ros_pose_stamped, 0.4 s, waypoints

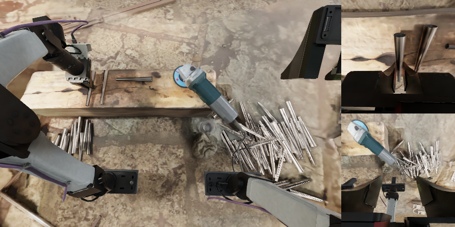R 273 -279 457, 47 -2 -88, -2 -100 1, 87. L 372 348 185, 17 1 -99, 1 -100 -1, 15. Camera 113 4 703, 27 1 -96, 2 -100 0
right_pose: {position: {x: 0.2729, y: -0.2788, z: 0.4574}, orientation: {x: 0.970, y: -0.006, z: 0.241, w: 0.009}}
right_gripper: {position: 0.0870}
left_pose: {position: {x: 0.3722, y: 0.3482, z: 0.1847}, orientation: {x: -0.997, y: -0.004, z: -0.083, w: 0.004}}
left_gripper: {position: 0.0147}

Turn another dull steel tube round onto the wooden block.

right_pose: {position: {x: 0.2728, y: -0.2787, z: 0.4575}, orientation: {x: 0.970, y: -0.006, z: 0.241, w: 0.009}}
left_pose: {position: {x: 0.3805, y: 0.3494, z: 0.1738}, orientation: {x: -0.996, y: 0.002, z: -0.092, w: -0.001}}
left_gripper: {position: 0.0000}
